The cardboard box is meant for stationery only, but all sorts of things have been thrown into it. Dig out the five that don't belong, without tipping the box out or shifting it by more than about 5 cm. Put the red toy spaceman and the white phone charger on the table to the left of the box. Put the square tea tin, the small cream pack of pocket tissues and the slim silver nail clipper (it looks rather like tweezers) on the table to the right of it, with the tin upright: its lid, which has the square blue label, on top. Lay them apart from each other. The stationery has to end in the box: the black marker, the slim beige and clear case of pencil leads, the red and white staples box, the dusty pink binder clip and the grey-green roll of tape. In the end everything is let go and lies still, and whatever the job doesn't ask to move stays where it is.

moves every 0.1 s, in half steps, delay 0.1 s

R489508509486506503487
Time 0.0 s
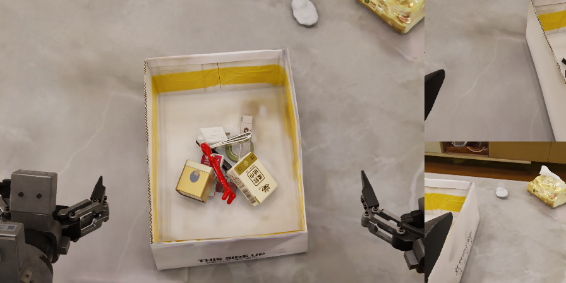C567 R556709330482527594598497520099e586684170 L448711327506558581600500493099e388675196

R478516520469510505487
R463502529467512509491e486556573
R463498531469512509500e506556593
R460502527469510507500
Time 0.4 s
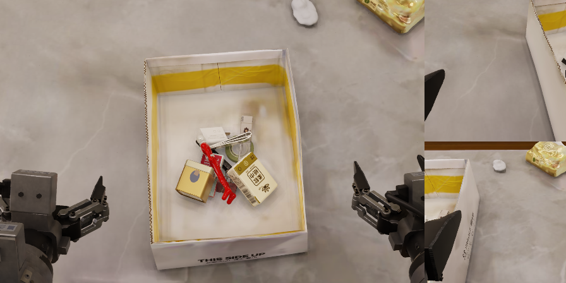C567 R553714333488548587599505511086e585691181 L448711327506558581600500493099e388675196

R462504527469512507500
R462520521463514505500e633490704
R458524521459514505500e564502698
R456524520459516505500e498516672
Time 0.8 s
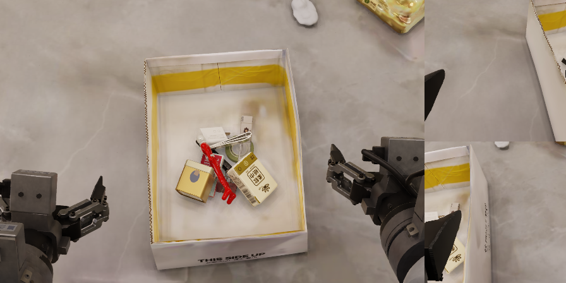C567 R546716337492565576599515498086e602694209 L448711327506558581600500493099e388675196

R456516524465518505500e448528636
R452514524471520510500
R452518518473522512500
R449520514475524512500e637326736
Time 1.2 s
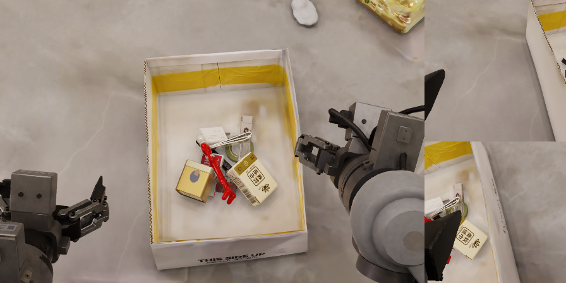C567 R535720340495582558596519481086e597695239 L448711327506558581600500493099e388675196

R471522512474528502500e604310725
R465528505478534502500e526348675
R461524505486532503500
R448536494485530507500
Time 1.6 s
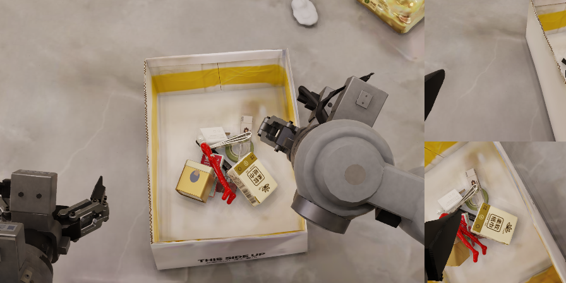C567 R525724341499590544588522457086e609668275 L448711327506558581600500493099e388675196

R447542492485534509500e446470564
R470528497492520503500e470470544
R482536502494514501500
R480554500490520505500
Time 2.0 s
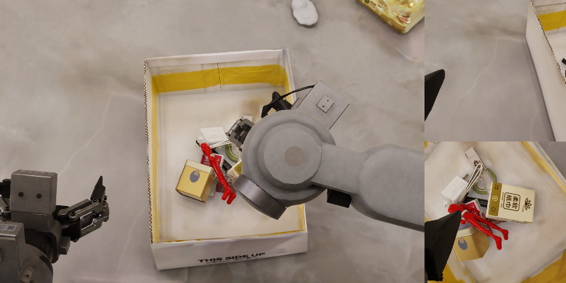C567 R516731339501593536577522440086e601663287 L448711327506558581600500493099e388675196

R475562492485520507500
R486554497490514505500e483502509
R494546501494510503500e493490509
R504538504496506502500
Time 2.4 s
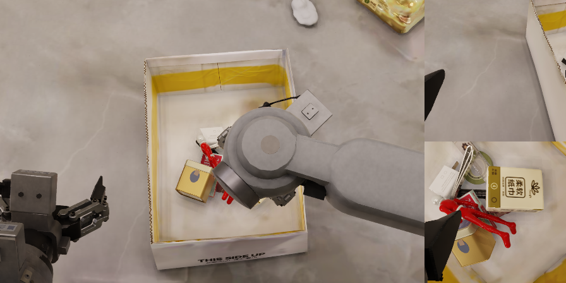C567 R512742338501596528568520430086e596666287 L448711327506558581600500493099e388675196

R500530500496504502500
R500526498496504502500
R498520500e497492508
R500518500498502502500e497486510
